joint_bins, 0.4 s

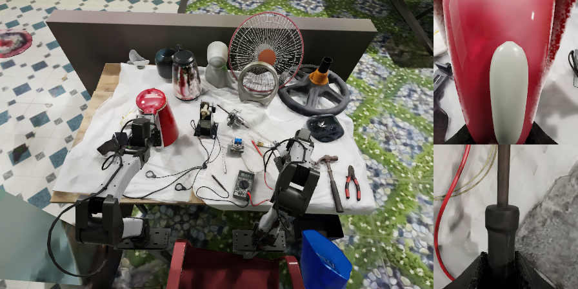R joints -24 96 63 -49 -6 -44, 299 -346 69, 17 4 -98, 34 -94 2, 22. L joints -5 74 50 -12 -8 -5, 392 221 190, 81 6 -59, 7 -100 0, 28. Camera -183 -42 996, 54 -1 -84, 1 -100 2

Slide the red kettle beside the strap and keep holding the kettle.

93 183 192 113 125 92 0 128 128 128 128 128 128 0
